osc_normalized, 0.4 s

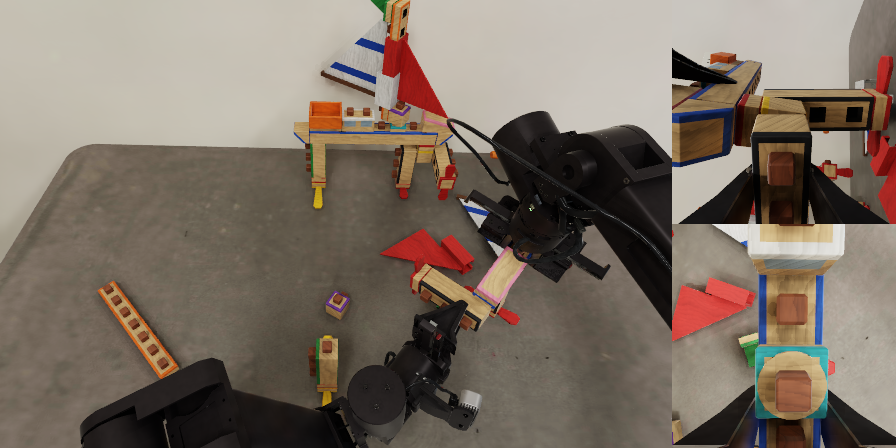R 365 -233 243, 35 -18 -92, -63 -77 -9, 31. L 308 -158 177, 75 -65 10, 4 -11 -99, 31. Camera 6 11 716, 65 0 -76, 2 -100 1

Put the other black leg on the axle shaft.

[0.009, -0.011, 0.004, -0.014, -0.011, 0.001, 1.00, 0.021, -0.024, 0.005, 0.023, 0.017, -0.007, 1.00]
